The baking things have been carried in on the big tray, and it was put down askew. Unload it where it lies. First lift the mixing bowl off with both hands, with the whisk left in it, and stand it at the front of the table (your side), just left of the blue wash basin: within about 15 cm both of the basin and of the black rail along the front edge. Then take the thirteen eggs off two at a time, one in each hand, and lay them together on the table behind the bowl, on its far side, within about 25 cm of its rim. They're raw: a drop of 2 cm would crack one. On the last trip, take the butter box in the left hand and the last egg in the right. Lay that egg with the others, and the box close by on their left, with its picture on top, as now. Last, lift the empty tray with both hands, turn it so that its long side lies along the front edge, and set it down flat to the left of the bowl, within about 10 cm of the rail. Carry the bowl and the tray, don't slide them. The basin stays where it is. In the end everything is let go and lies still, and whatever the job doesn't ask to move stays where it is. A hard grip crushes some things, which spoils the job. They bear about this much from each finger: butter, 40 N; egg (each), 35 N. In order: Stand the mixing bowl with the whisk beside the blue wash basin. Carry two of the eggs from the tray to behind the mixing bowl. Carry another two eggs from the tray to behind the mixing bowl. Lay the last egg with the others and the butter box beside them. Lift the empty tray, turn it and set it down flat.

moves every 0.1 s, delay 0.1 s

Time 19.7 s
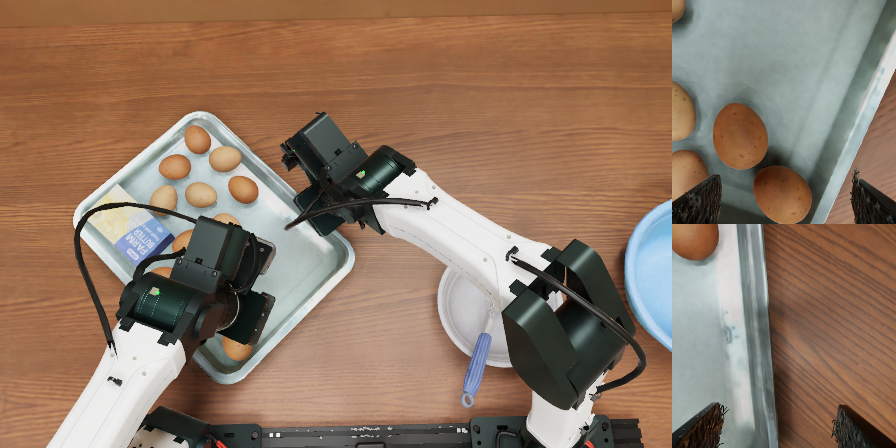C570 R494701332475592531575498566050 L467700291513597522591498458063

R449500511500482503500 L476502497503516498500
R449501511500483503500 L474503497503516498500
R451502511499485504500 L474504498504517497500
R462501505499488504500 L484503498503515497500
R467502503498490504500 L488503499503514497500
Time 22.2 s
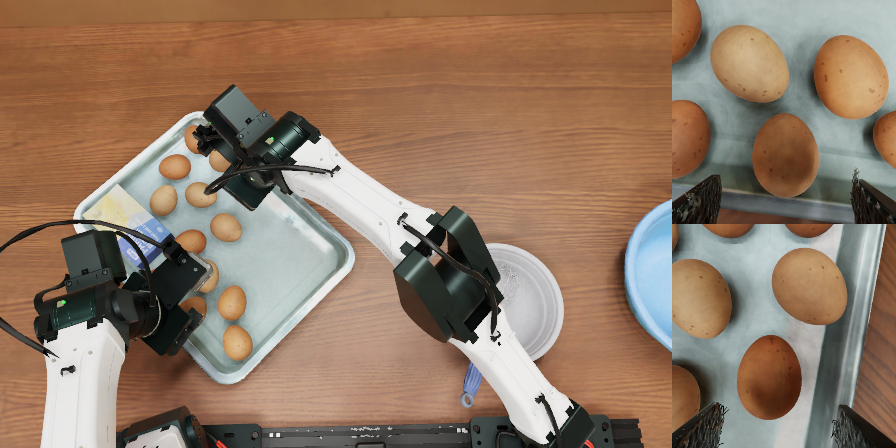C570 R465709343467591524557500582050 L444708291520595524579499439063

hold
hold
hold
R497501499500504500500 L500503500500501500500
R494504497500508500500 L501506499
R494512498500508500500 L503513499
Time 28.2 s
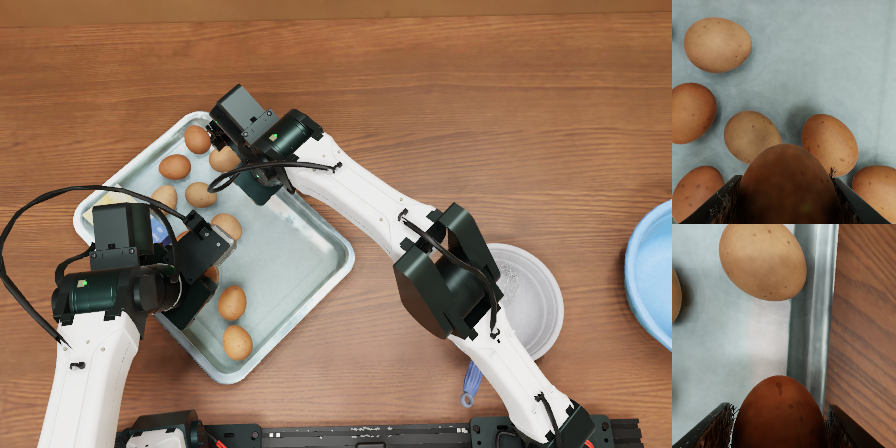C570 R472711346476593526567497574040 L454698300522592531575504434042

R533445511504511509500 L528492513495495498500
R532449510505511509500 L529494516496494499500
R530452511506511510500 L530494519497494500500
R530453513507512511500 L531494524500494500500
R530453515508512511500 L531495528501494500500
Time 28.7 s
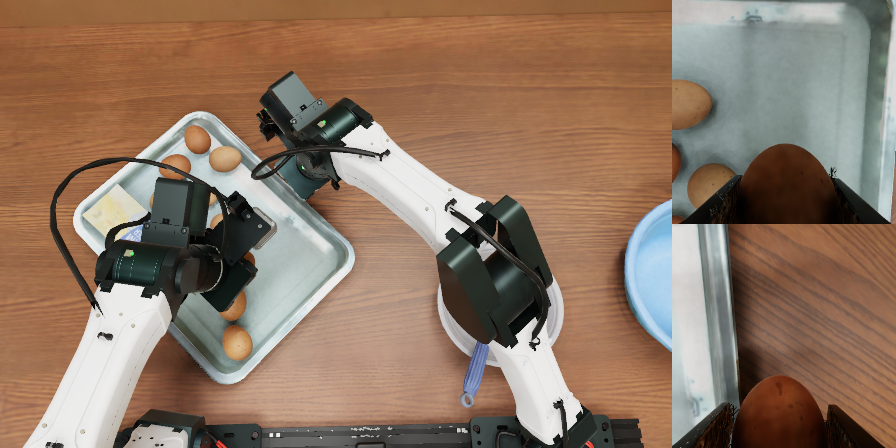C570 R491708346483595525576496565040 L468696304526593526574499432042

R530454517508512511500 L532496529502494499500
R529455518509512511500 L533497529501494499500
R529457518509512511500 L533497528501494499500
R530458517509512511500 L533497529502494500500
R530458517509512511500 L534497529503495500500
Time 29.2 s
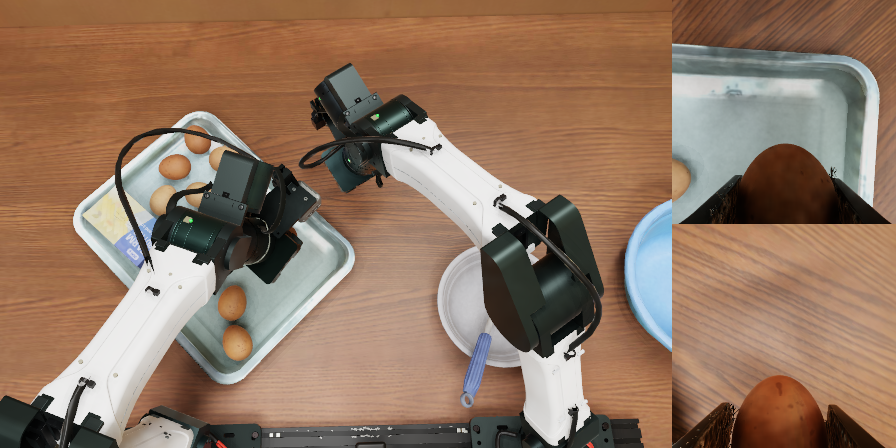C570 R508707348487595528585496553040 L483696314528592528574498433042

R531459518510512510500 L534498530503495500500
R530459518510512510500 L534498530502495500500
R530460518510512509500 L535499530502495499500
R531461519510512509500 L536498530503496499500
R531461519511512509500 L536499530503496499500
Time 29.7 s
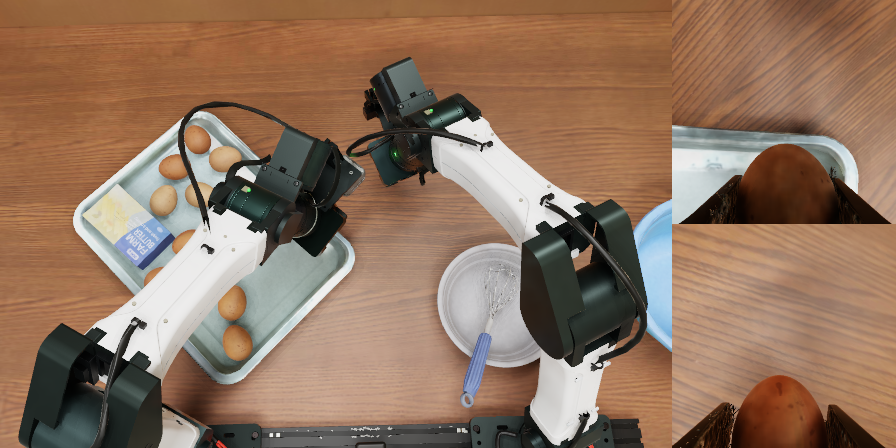C570 R526707350492595529592496540040 L498697324530591530574498433042

R532462520511512509500 L536499530503496500500
R532462520511512508500 L536500530503496500500
R532462520511512508500 L536500530503496500500
R532463520512511508500 L536500530503497499500
R533462520512511508500 L537500530503497499500
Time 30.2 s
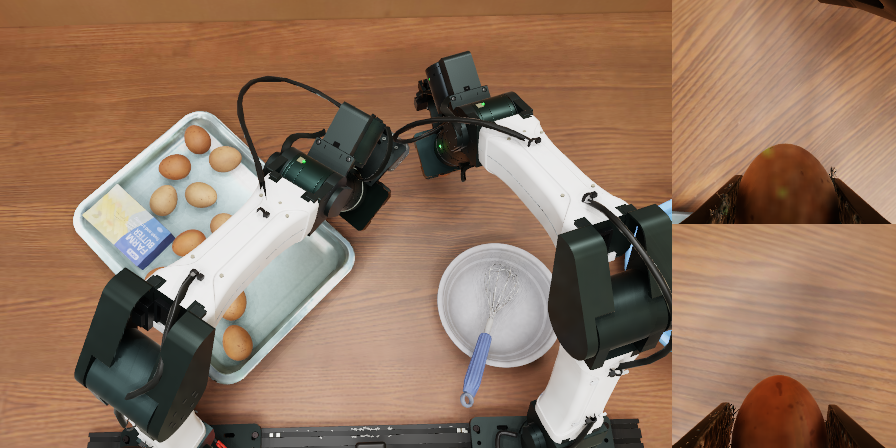C570 R543707352496595531597496525040 L513697333532589532574498432042

R533463520512511507500 L537501529504497499500
R533463521512511507500 L538502528503497499500
R532464521512510506500 L537502528503497500500
R533464521513510506500 L537503529503496500500
R534464522513510506500 L536504527502496500500
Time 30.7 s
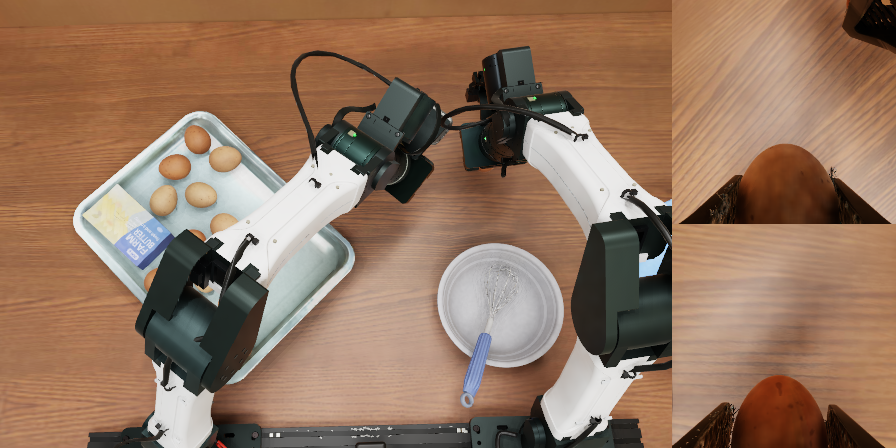C570 R561707354501595531599496510040 L529697344535586536573498432042

R535465521512510505500 L536506526502497500500
R535466522513510505500 L535508525502497500500
R534469523513508504500 L535511525502497500500
R534473524513508504500 L535514524502497501500
R530484523512506504500 L532523522501497501500
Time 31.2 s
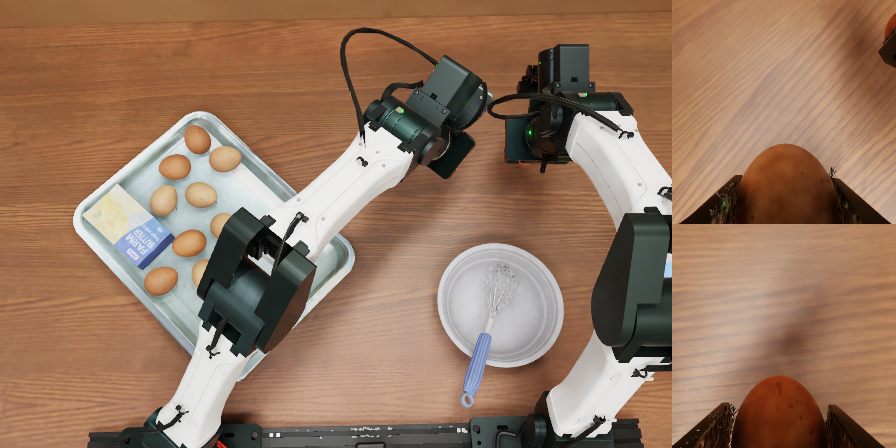C570 R578707356506594532600496494040 L545698354538584538573498432042

R527494523511504504500 L528530520501497501500
R515507518508501504500 L516537512500497502500
R504512514507500504500 L507539507500496502500
R497508514507499504500 L503533504501497502500
R495501516508498504500 L499534500499497503500
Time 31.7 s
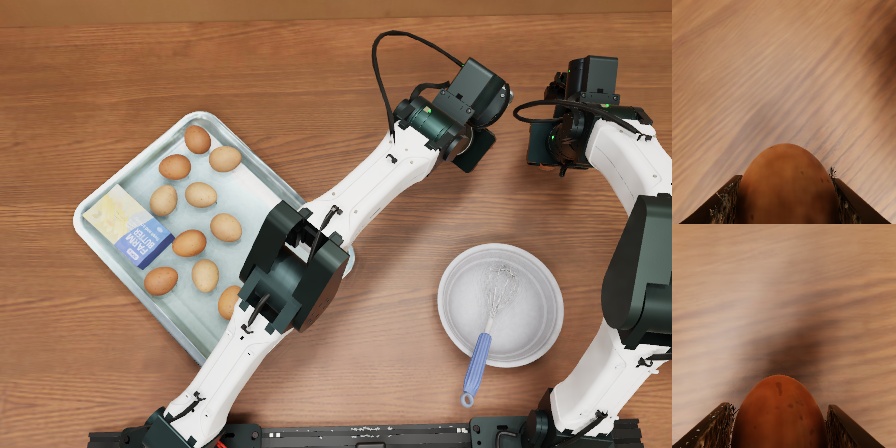C570 R588716358509593534599495487040 L554707360540583540573498432042

R495496517509498504500 L496536498498497504500
R494494517509498504500 L496535498498497504500
R494492517508498504500 L496533498498497504500
R494493515507498504500 L496530498498497504500
R492495514506498504500 L495528500498497504500
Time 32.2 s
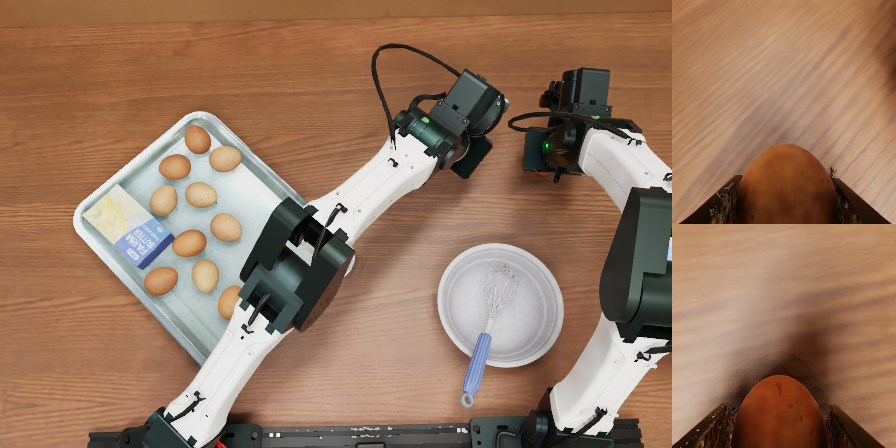C570 R588720359509592537599495487040 L554713360540582540573498432042

R490497512505498504500 L493527501498496504500
R489499511504497504500 L492527503498496504500
R489500510504497505500 L490526503498496504500
R490500509503497505500 L492524502498496504500
R489500508503497505500 L493522501498496504500
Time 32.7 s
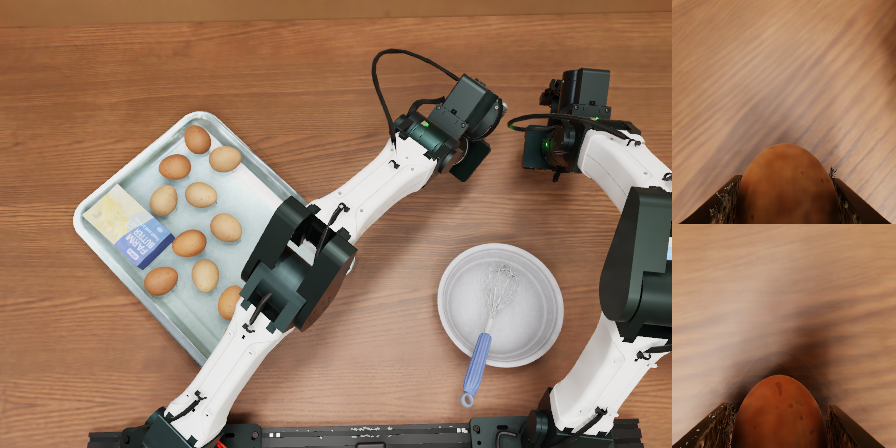C570 R588720360510591539599495487040 L554716360540583540573498432042

R489500508503497505500 L494520501498496503500
R489500508502497505500 L494520501498496503500
R489500507502497505500 L494520501498496503500
R489500507502497505500 L494520501498497504500
R489500507502497505500 L494518501499497503500
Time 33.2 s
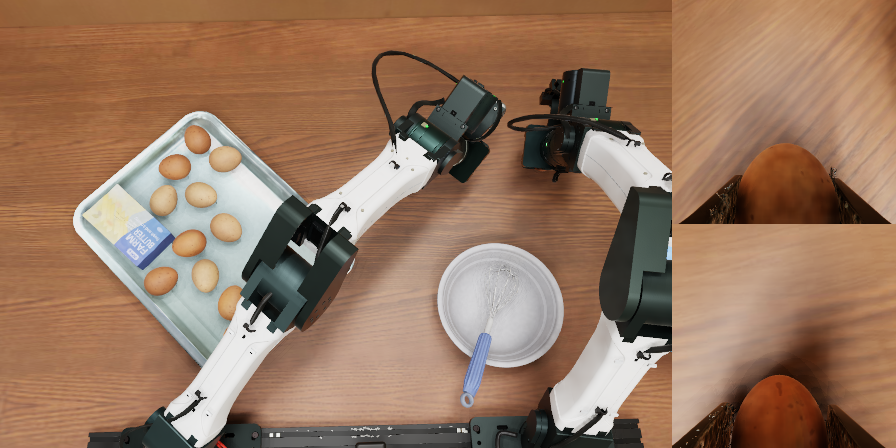C570 R588720360510591540599495487040 L554717360539583540574498433042

R490500507502498505500 L496510501499498502500
R490500507502498505500 L498502501
R490500507502498504500 L498502500
R490500507502498504500 L498502500
R490500506502498505500 L498502500
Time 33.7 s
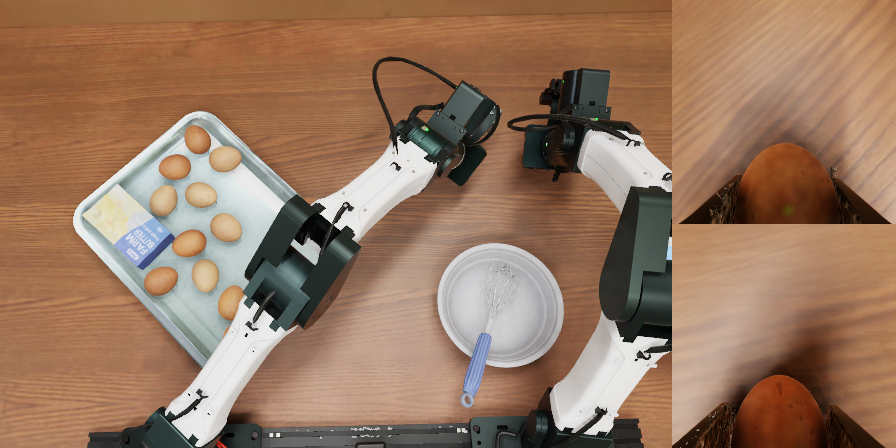C570 R588720360510591540599495487040 L553720361537584540575499434042

R490500506502498505500 L498501500
R490500506502498504500 L498501500
R491500505501498504500 L498501500
R491500504501498504500
R492500504501498503500
R492500504501498503500
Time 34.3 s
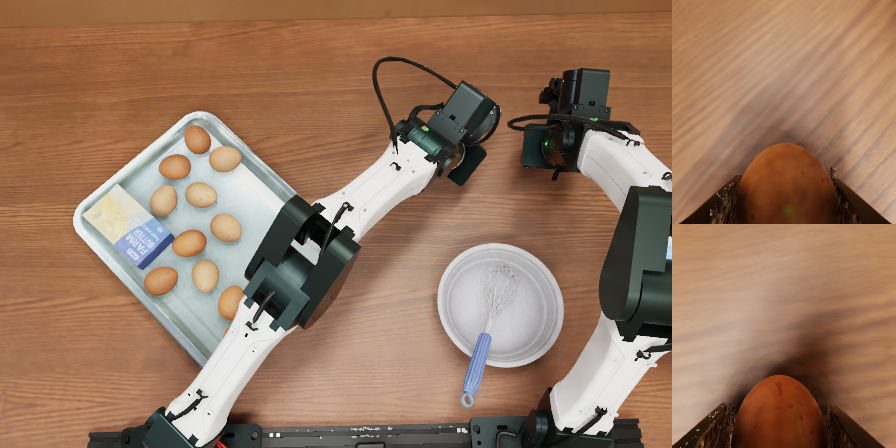C570 R588720361508591541599497487040 L553720361536584541575499434042

R493500503500498503500
R493500503500498503500
R493500503500498503500
R493500503500498503500
R493500503500498503500
R493500503500499503500
R493500503500499503500
R493500503500499503500
R493500503500499503500
R493500503
R493500503500499503514 L500501500500500500514
R493500503500499503509 L500501500500500500513
R494495504 L501499501501500500507
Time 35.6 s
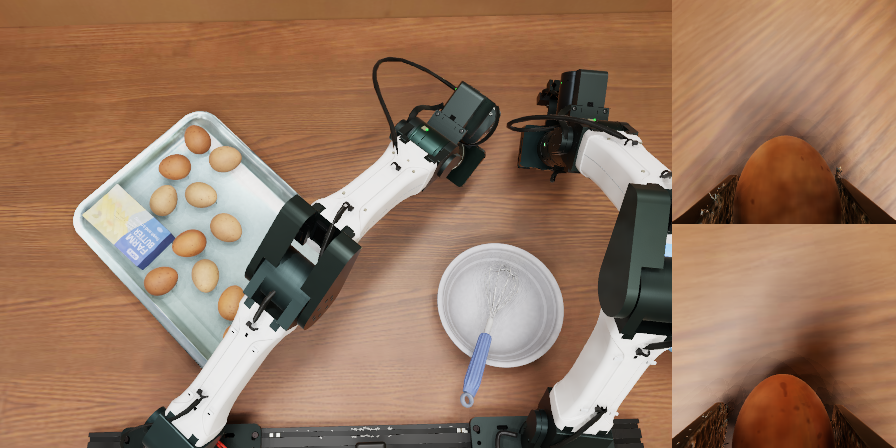C570 R587722360507592539599498488048 L552722360535585540575499434050

R497487507504499501500 L502494502
R499487507504500500500 L503492502
R501488507504500499500 L503492501
R502488507504500499500 L503492501
R503479512507501499500 L506483505503500497500
R503470518509501498500 L509473508505500495500
R504453523512500498500 L513455513508500493500
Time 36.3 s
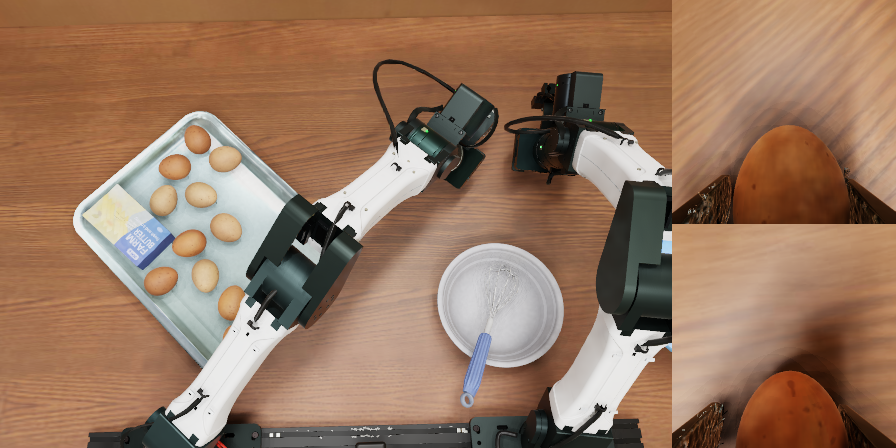C570 R585723360504592539599500490050 L552722360535585540576500434054

R504438527515500498500 L515441515509500492500
R496432516512498498500 L503433511506498494500
R488434505507496499500 L490434505503496497500
R478449496504494499500 L475446501500494500500
R474462494504493499500 L467449504500491499500
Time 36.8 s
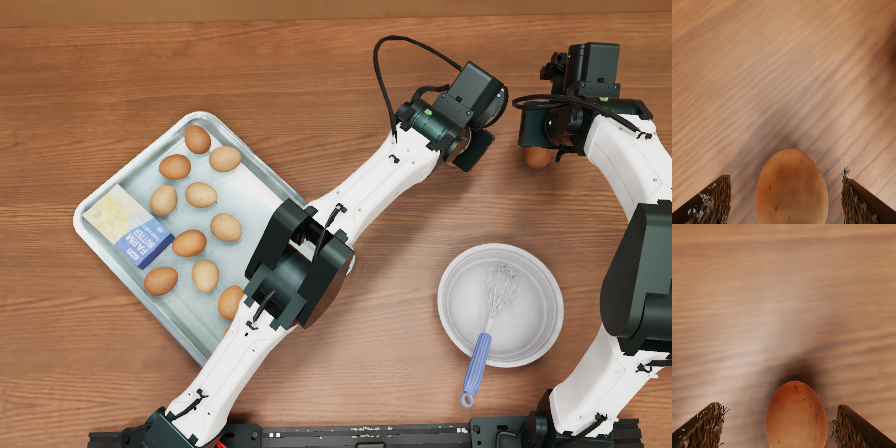C570 R583705364504589546600500492050 L552710362535584542576500435054

R473476491503492499500 L462456504499489499500
R475485489502492499500 L458468500497489501500
R477492485500491499500 L456482495495489502500
R477498481499491499500 L456490494494489503500
R476500481499490498500 L456491494495488503500
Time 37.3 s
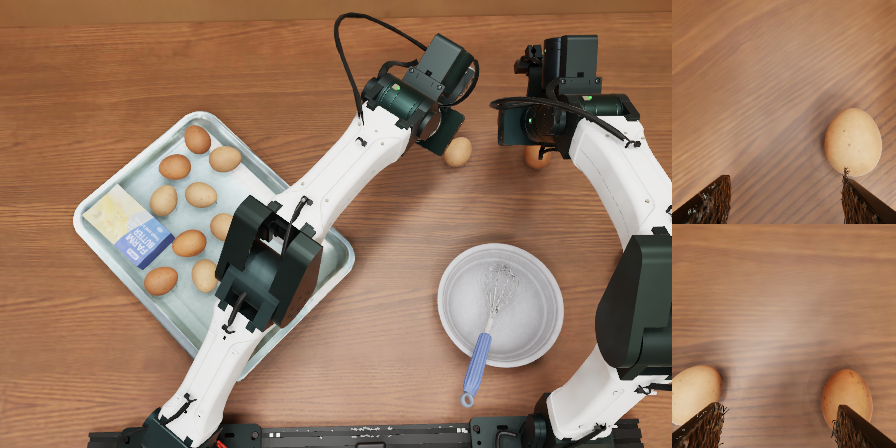C570 R571698362498588548600501503050 L536702363527587541583500445054

R474500481499489498500 L456488496496488502500
R472499482500488499500 L456485497497488501500
R471499482501488499500 L455484498497487500500
R468499483502487499504 L455485499497487500500
R466498486504487499500 L455487498497487500500
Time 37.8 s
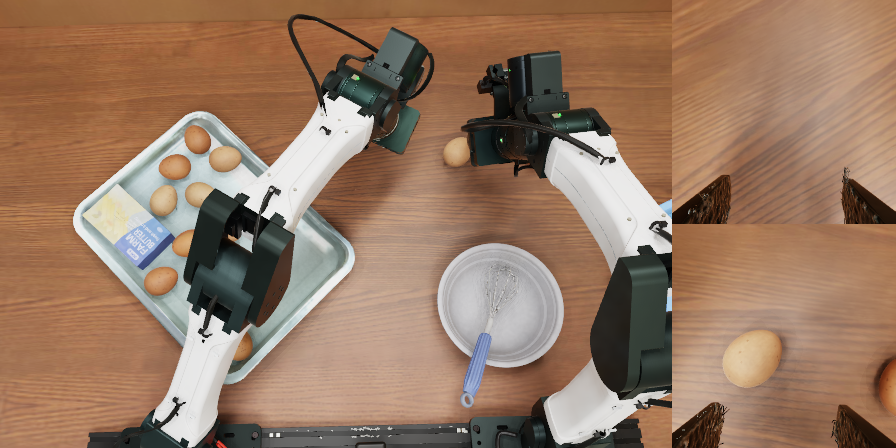C570 R558699355491589545599501517050 L519703363516591537591501458054

R464498487505486500511 L457488498497488500500
R464498486504486500509 L458488497497488500500
R464499485504486500500 L460488497498488500500
R464499486504486500500 L461488497498489500500
R464499486504486500500 L463488497498489500500
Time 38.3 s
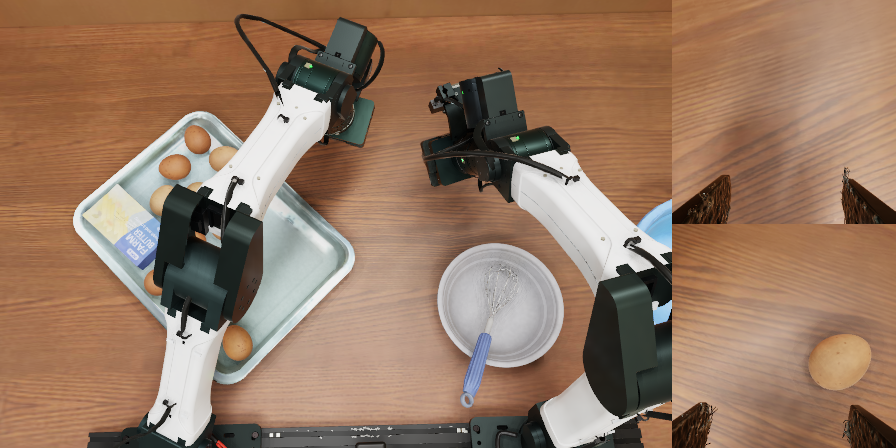C570 R541700350482587546594501535061 L501703364509594533596501472054

R464499486505485500500 L464488497498490500500
R464499486505485500500 L466488497498490499500
R464499485504485500500 L468488496498490499500
R464498486504486501500 L469488496498491499500
R463500486504486501500 L471489496498491499500
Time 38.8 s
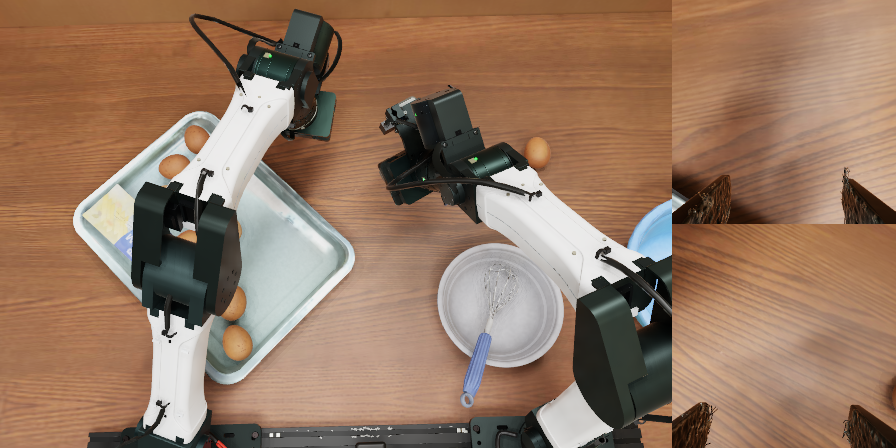C570 R524700345471584545585501553061 L487703365504596529599501484054

R464502486503486501500 L473489496499492499500
R464505485503485501500 L474488496499492499500
R464507487502485500500 L475488496499492499500
R463510487502485500500 L476488496499492499500
R462510488502486500500 L477488497499493499500
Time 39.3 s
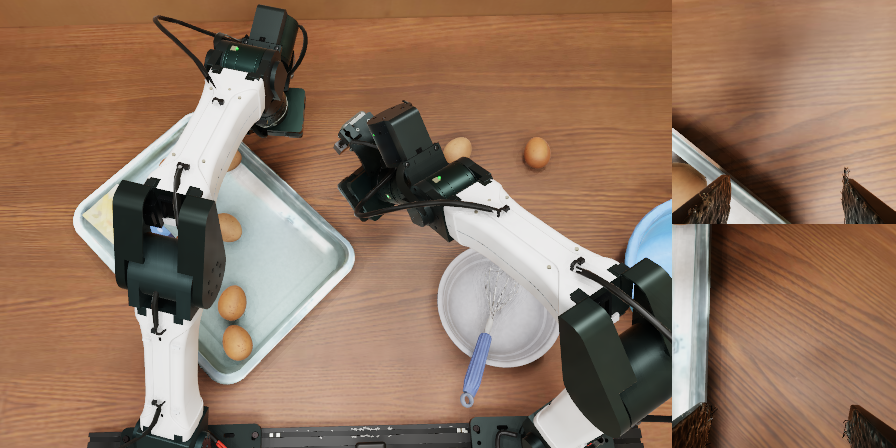C570 R507699339460581542573501568061 L475704365500597525600501494054

R460504491503486501500 L478487498499493498500
R459501493504486502500 L479487500500493498500
R458499494505485503500 L481486502501493498500
R458499493504485503500 L482487503501493498500
R458500492504485503500 L482488503501493498500
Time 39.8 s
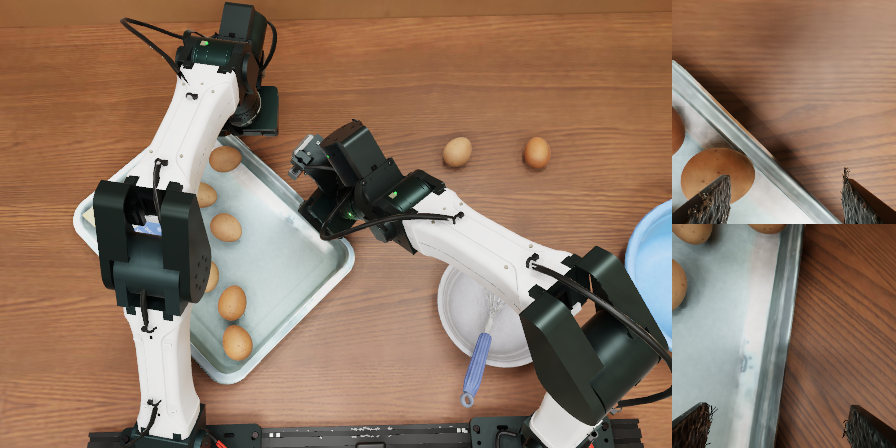C570 R491702333451580535559501580061 L466704364498598521600502502054

R458500493504485503500 L479490503500493498500
R458501492503485503500 L475493502499492498500
R458501493503487502500 L470496503499492498500
R459502493503489502500 L469501503498492498500
R471501496503492502500 L478503502497494498500
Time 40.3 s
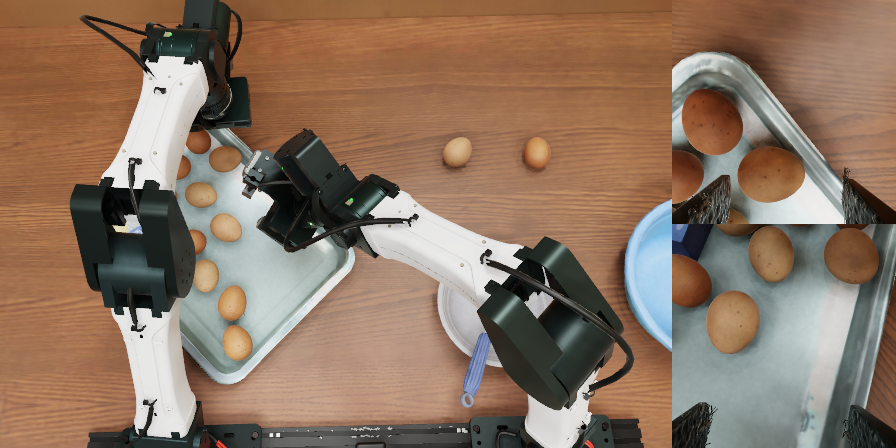C570 R474703328443578526544502590061 L454701365496598521599502512054

R476503498502495501500 L482507501497496498500
R478503501502497501500 L484507501498498498500
R477504501503497501500 L484507501
R481505500502498501500 L485506501
R488504503 L492505501499500498500
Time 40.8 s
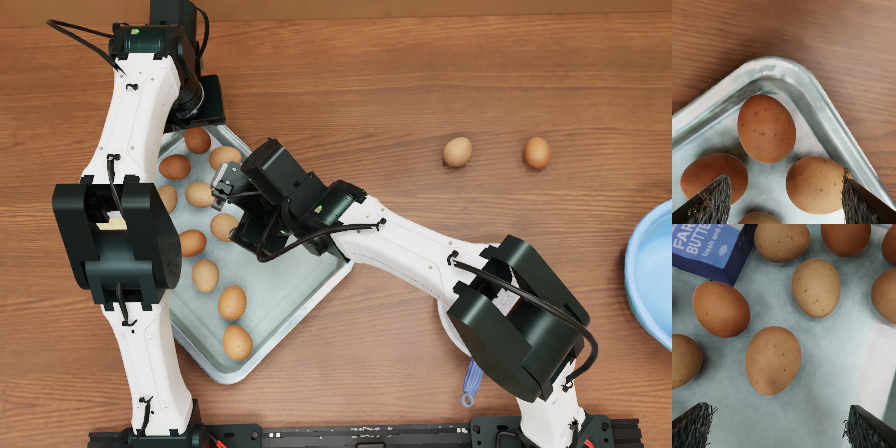C570 R464704324440577522537502593061 L444702365494598518598502518054

R491504506 L498507502
R492505507 L501509502
R491506507 L500511502
R492508506 L499513502
R492508507 L498516499498501497500
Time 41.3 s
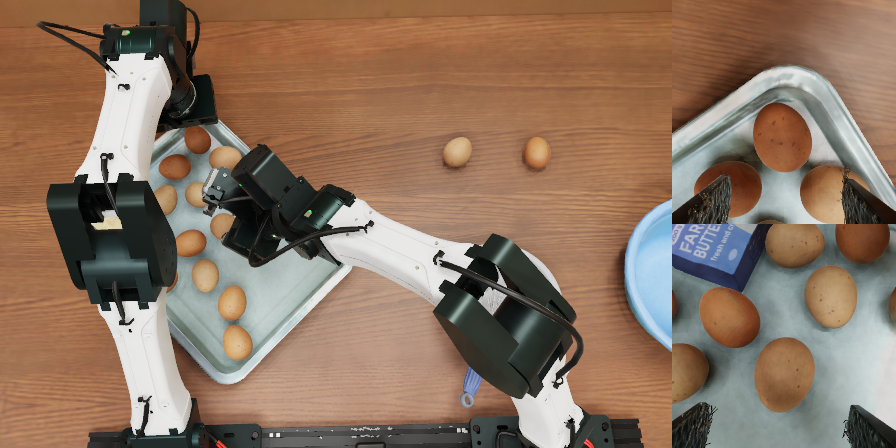C570 R461706324439576522535502594061 L442703366494598519598502518054

R492508507 L499518498497501497500
R494505507 L501517496496501497500
R496503508 L502515496497501497500
R497500508 L503512497497501498500
R497500509502502500500 L503510497498500498500
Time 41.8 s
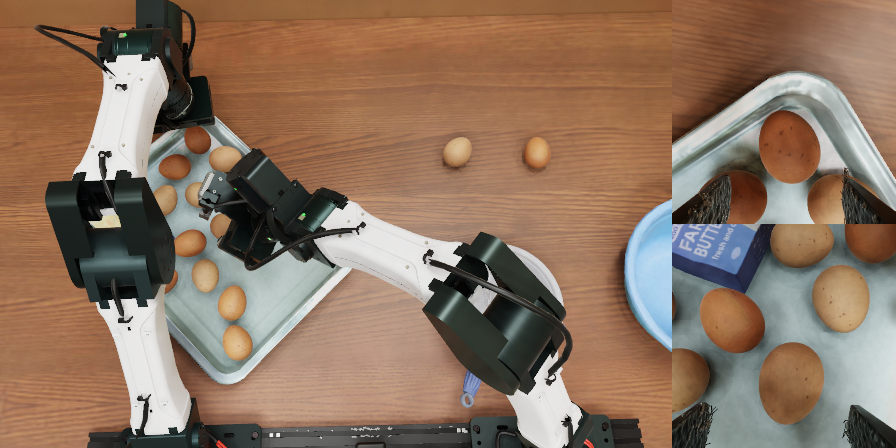C570 R459708323439576521535502594061 L441705367494598519598502518054

R498501508 L503510497498500498500
R498502508 L503510496498500498500
R500503506 L503508497498500498500
R500501505 L502506498
R500499503 L501503499
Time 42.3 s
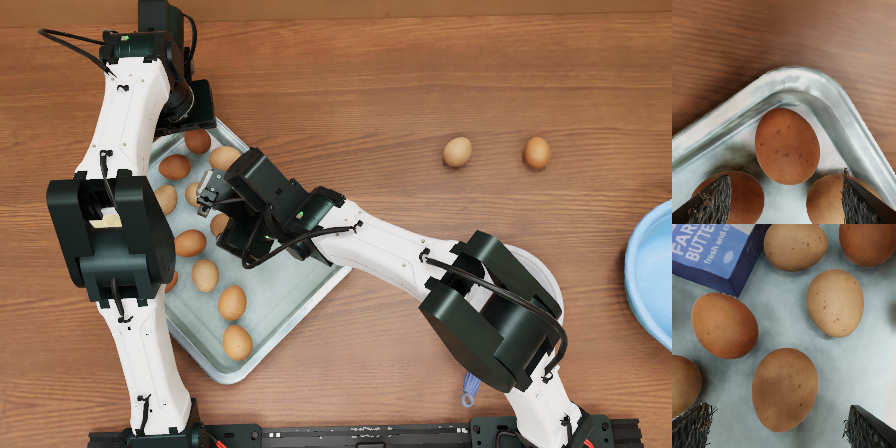C570 R459709325439576522536501593061 L441707366496598517598501518054

R500498503
hold
hold
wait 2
R498509501 L499508500
R495517501 L498516501499500500500
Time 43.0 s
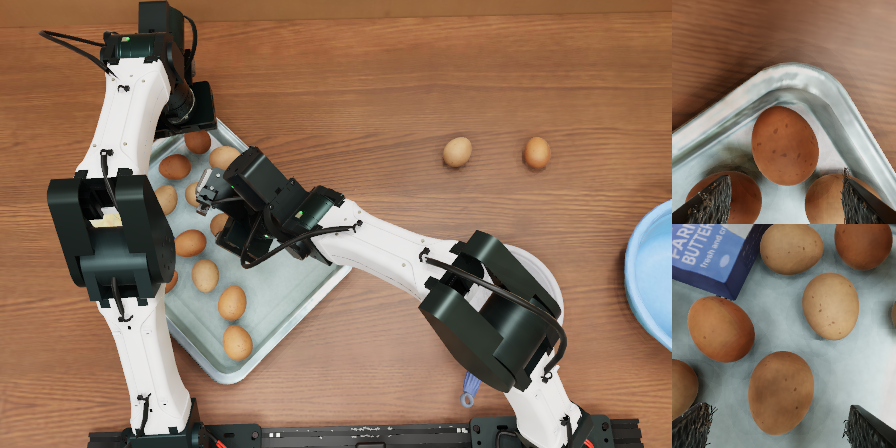C570 R458708325439576523536500593061 L441708366496598517598501518054

R496517500 L499514499
R497518499 L499515500
R495513500 L500515501
R495513500 L500516501
R496511498 L500513499
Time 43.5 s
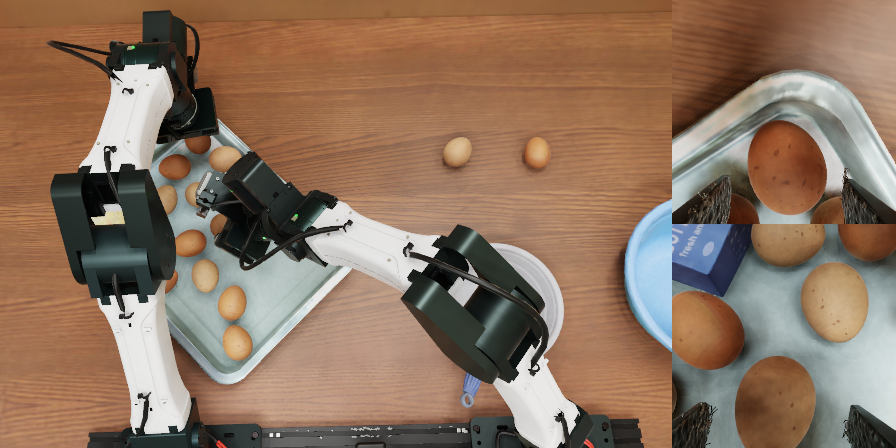C570 R457715327439576524537500593061 L441714366496599517598501518054

R496509498 L500511499
R495507498 L500509501
R495507498 L500509501
R496507497 L500508500
R495506497 L500509500
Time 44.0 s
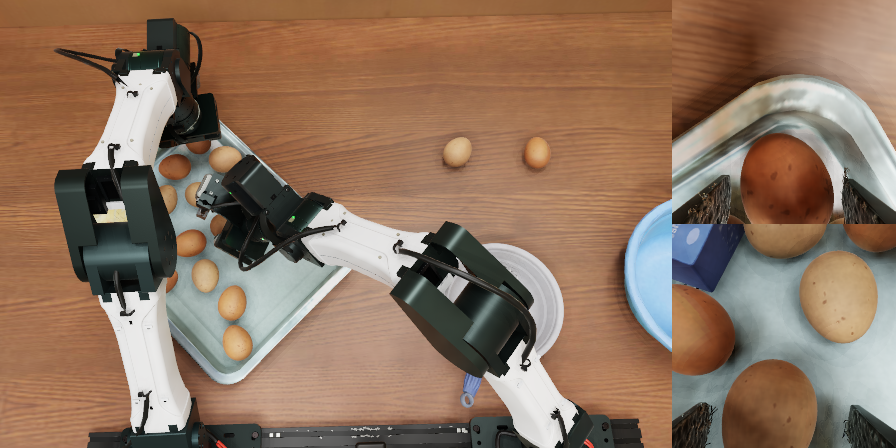C570 R456718328440576524537500593061 L441718367496599516598501518054

R494506497 L500509502501501500500
R494504497 L500507501
R496503496 L500505499
R497502496
R497500496500499500495 L500501501500500500495
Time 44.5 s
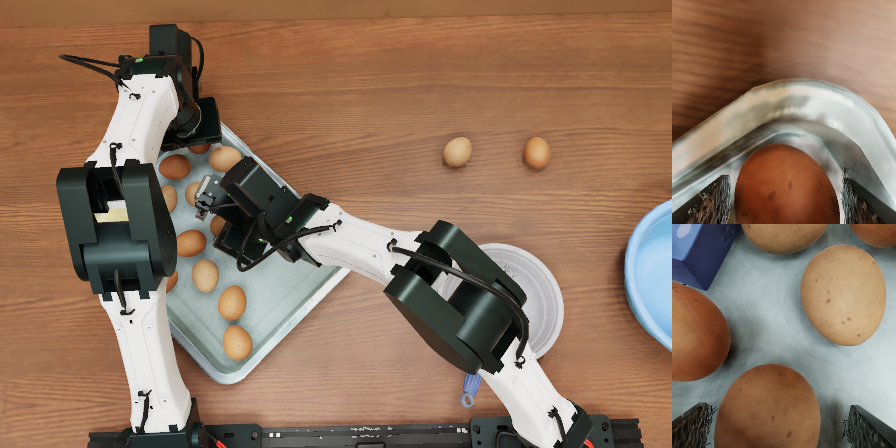C570 R455720328440576524537501593061 L441720367496599517598500518054

R497501496500499500495 L500501500500500500495
R497501496500499500494 L500501500500500500494
R498501496500499500494 L500501500500500500494
R499501498500500500494 L500500500500500500494
R500500499500500500494 L500500500500500500494
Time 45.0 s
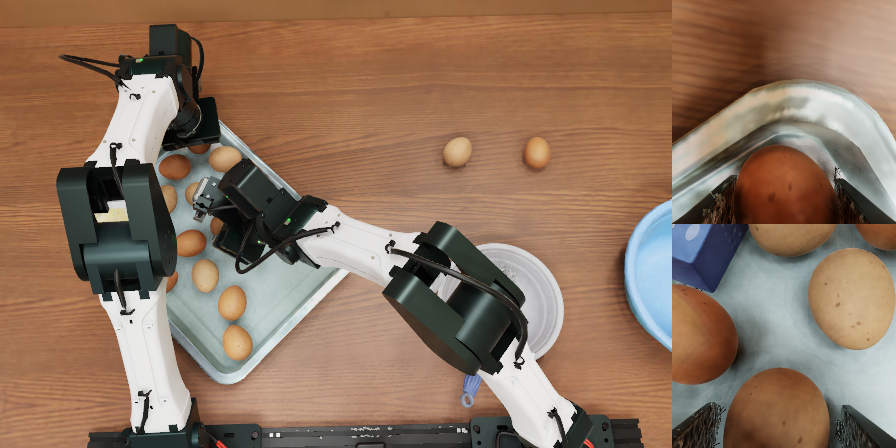C570 R454720327439576523536500593052 L441720367497598517598500518045

R501501500500500500494 L500500500499500500494
R501501500500500499494 L500500500500500500495
R501501500500500499494 L500500500500500500495
R501501500500500499494 L500500500500500500507
R501501499500500500495
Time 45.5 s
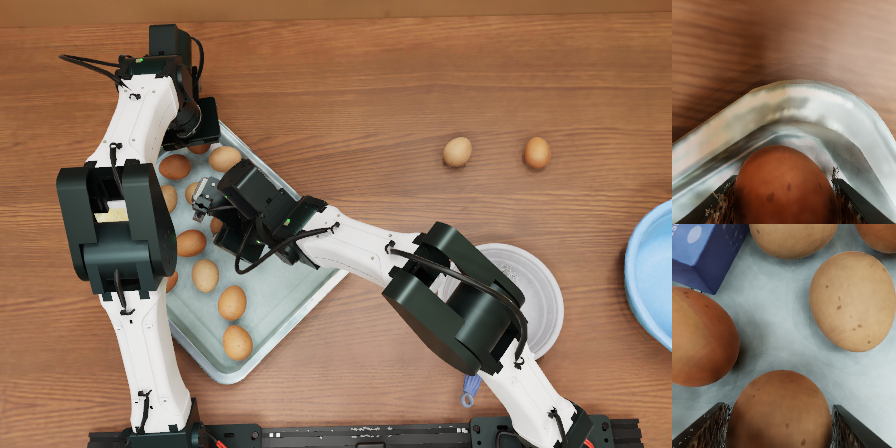C570 R454720327439576524536500593044 L441720367497598517598500518044

R501501499500500500495
R501501499500500499507
hold
hold
hold
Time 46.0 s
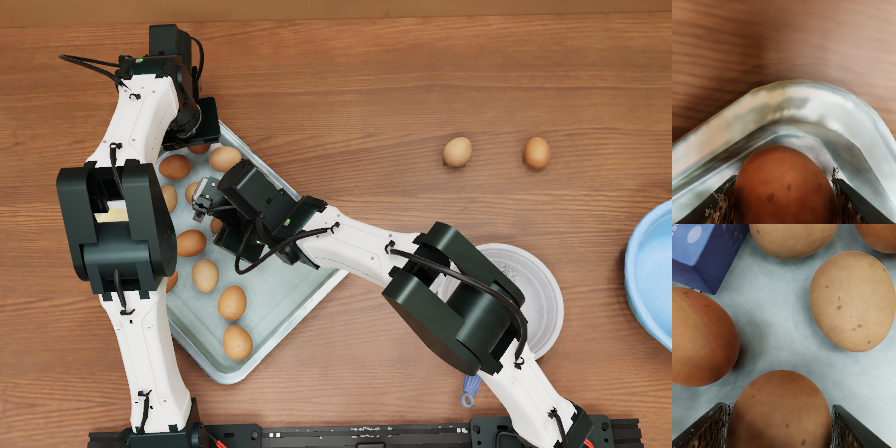C570 R454720327439576524536500593044 L441720367497598517598500518044

R497491502501500502500 L500493506502500500500
R494480504503500504500 L499485513505500501500
R490462507505500507500 L499469519509501501500
R486444511507500509500 L499454524511501501500
R497431514506502508500 L508444517509503501500
R509423515505504507500 L518439508507505501500
R522427517504507506500 L527447499504508500500
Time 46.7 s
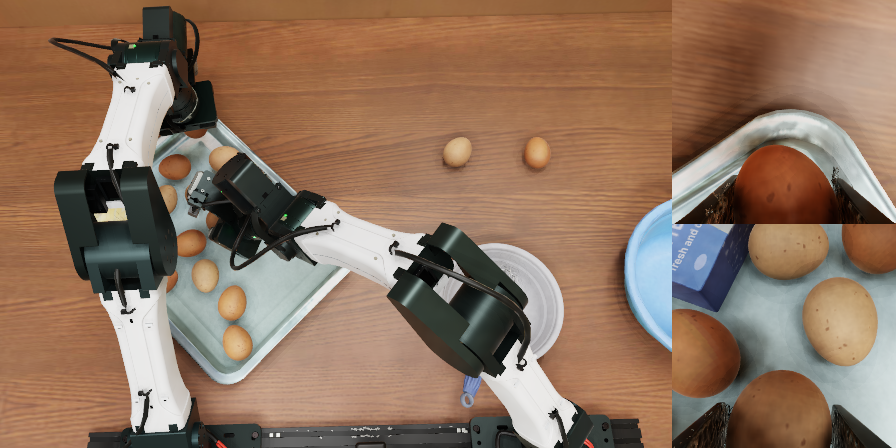C570 R454714328439576525537499593044 L441713371496598521598500518044

R529437520504510505500 L533449497504510500500
R539455522502512503500 L537451497505511500500
R546471518500513501500 L536451497507510500500
R550484514498514499500 L535454495507510500500
R550488511497514499500 L534456492506510500500
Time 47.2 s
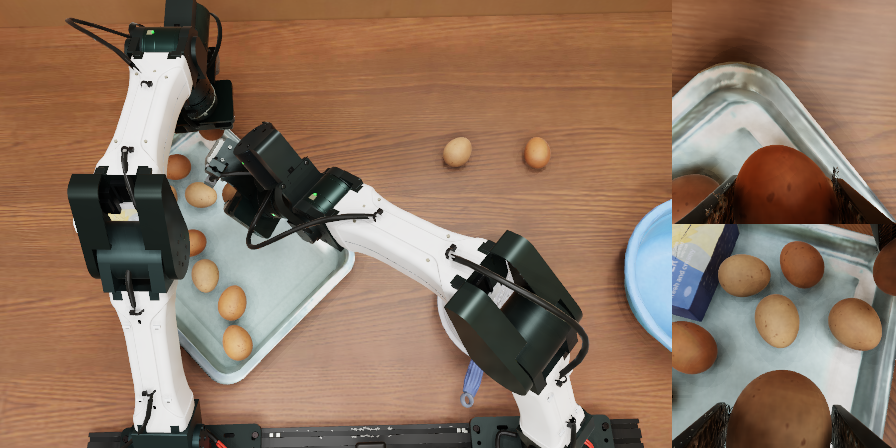C570 R465699333441574532547499589044 L450707367498599515600501508044

R549487512498514500500 L535462489505510500500
R549485513499515500500 L536467487504510500500
R550485515501515501500 L536471486503510500500
R550485515501515502500 L536473485503510499500
R549487515502515502500 L537474486504510499500
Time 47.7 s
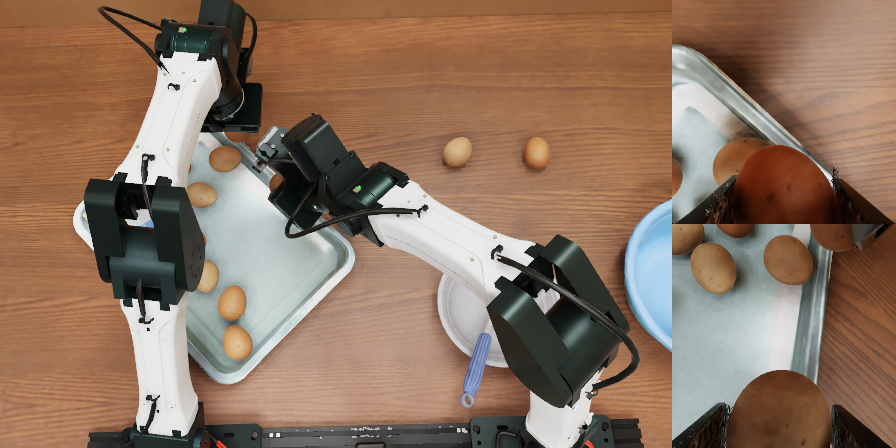C570 R482700336450578538560500580044 L462703363500599514600501497044

R548486517503515503500 L537474487504510499500
R547487516503515503500 L537474488504510499500
R547488516502515503500 L537474488505510499500
R547488516502515502500 L536475488505510499500
R548488515503515502500 L536476487505511499500
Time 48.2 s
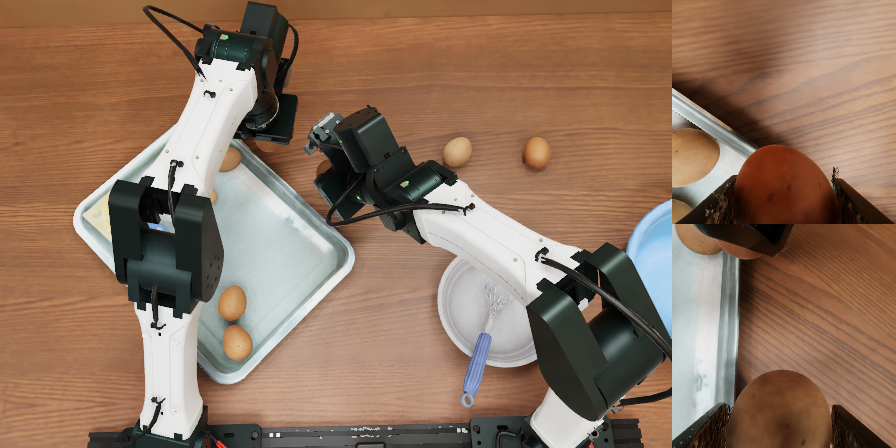C570 R500700342458578546574500568044 L475703359501599512599501485044

R548488515503515502500 L536476489505511499500
R548489514503515502500 L536476489505510498500
R547489514503515502500 L537476490506510498500
R548490513503515502500 L537477490505510498500
R548490514503515502500 L537477490505510498500
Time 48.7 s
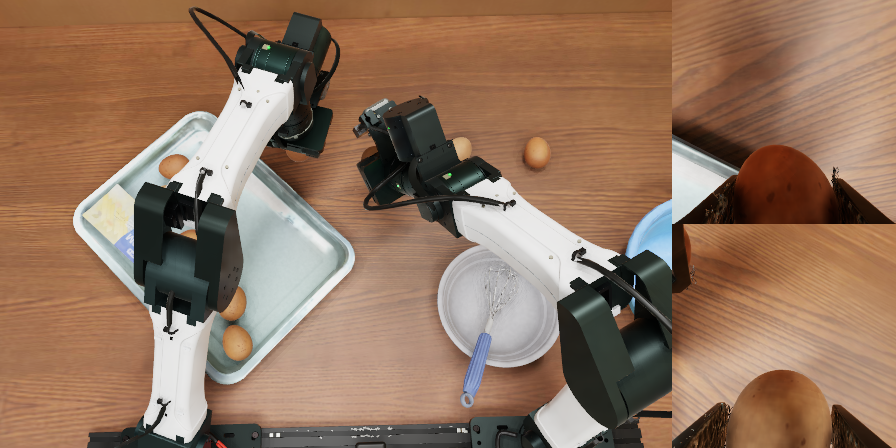C570 R517700347467578553585500553044 L487703354502599512596501473044

R548490514503515502500 L537477491505510498500
R547490513504514502500 L538478492505510497500
R547490512504514502500 L539479493506511497500
R548490511503514502500 L538482492505511498500
R548491512503515501500 L538485492504511498500
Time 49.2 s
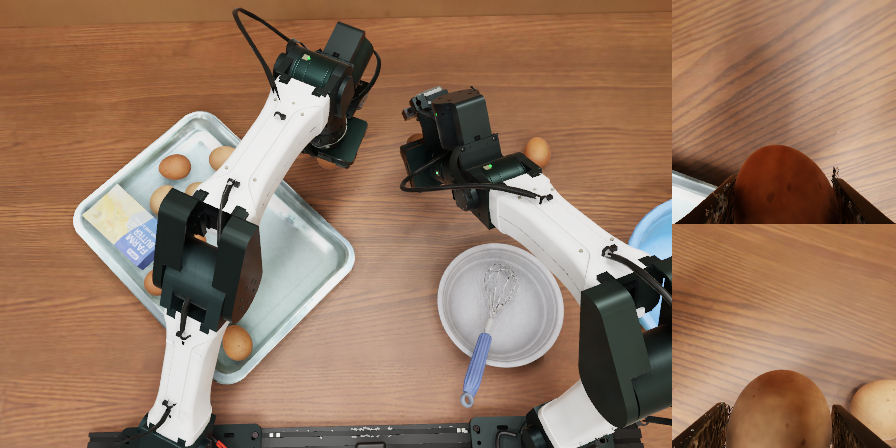C570 R534700353477578558593500537044 L500702350505599513592500462044

R548491512503515501500 L539487493503510498500
R547491511503514501500 L538491492502510499500
R547493511503514501500 L538495490502510499500
R547495512503514501500 L538495490502510498500
R546499512503514501500 L537496490502510498500
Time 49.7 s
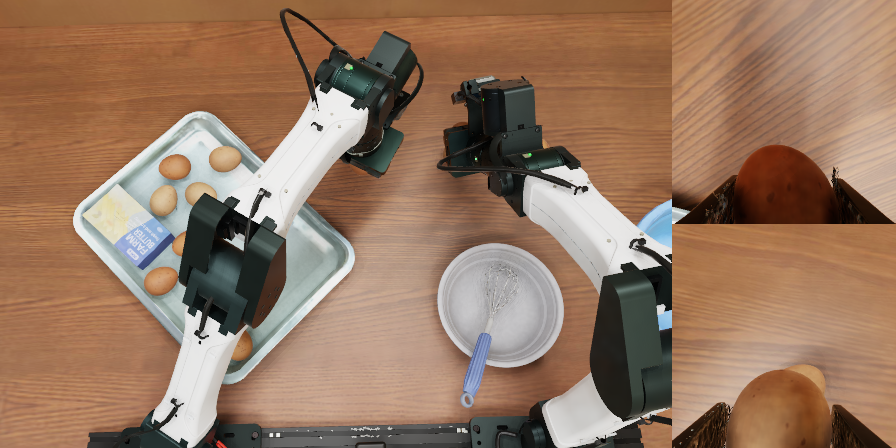C570 R551700358488578562598499520044 L513702347507599513587500451044

R546503512503513501500 L537497491502510498500
R542514510501511500500 L535504491502510499500
R539523508500510500500 L534510491502509499500
R527532503499507500500 L525518493502507499500
R517535498499505500500 L518520497503505498500
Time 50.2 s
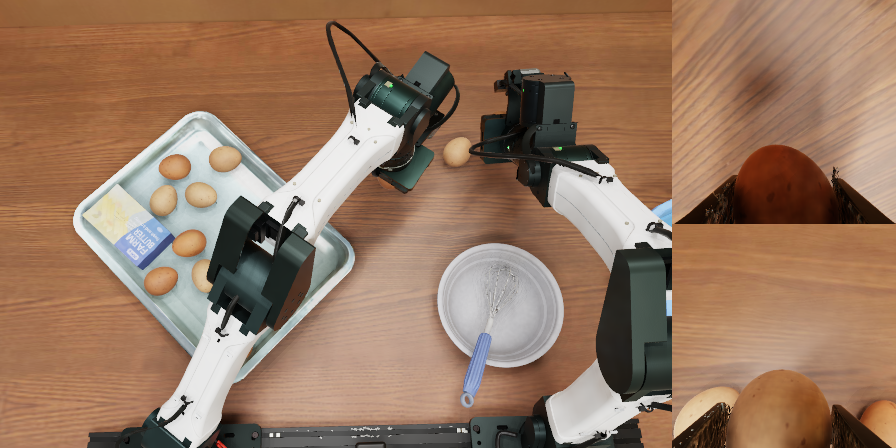C570 R566703364496575566600499506044 L524707344508599512581500442044

R510532494498503500500 L508519495501504499500
R508527494498503501500 L505517493
R508521495 L506512495
R508519496 L506510496
R508517495 L505510495
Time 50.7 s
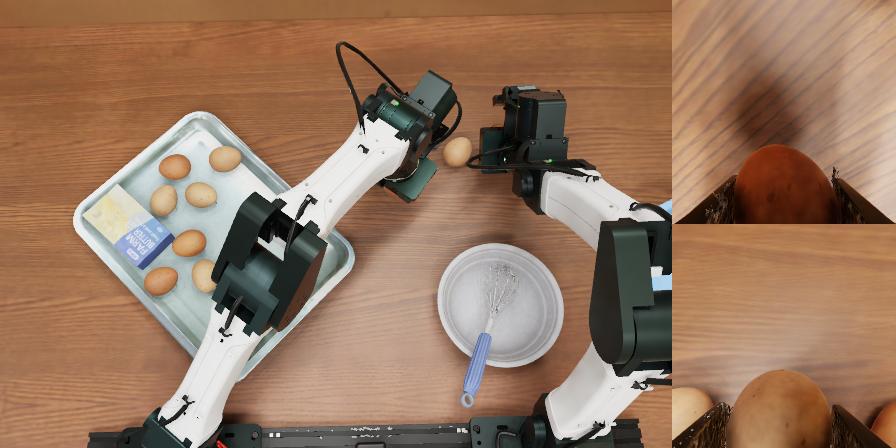C570 R568714364497576565600499505044 L526716344510599513580500440044

R508514495 L505508495
R506512495500502500500 L503507496500501500500
R504511495500501500500 L502505499
R503511494 L501505499
R502511494 L502505499501500500500
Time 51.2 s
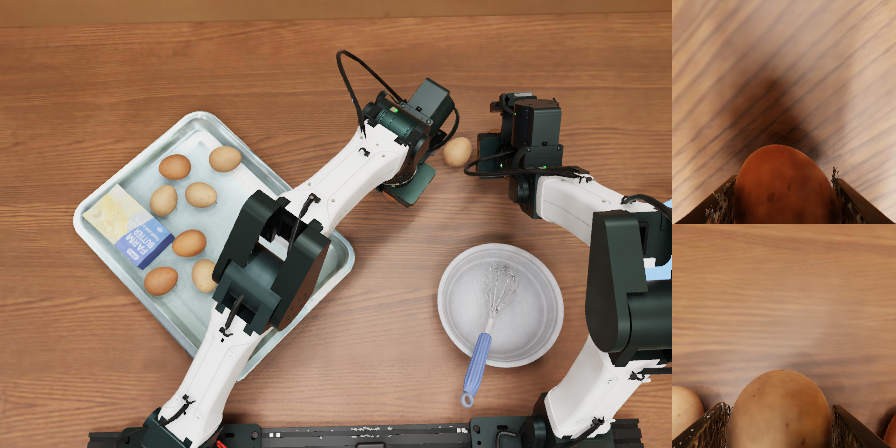C570 R568718364497575566600500505044 L526720344510599513580500440044

R503507496 L502502498
R504505496 L502500498
R504504496 L503499498
R503503496 L503499498
R503503496 L502499498
R503503496 L502499498
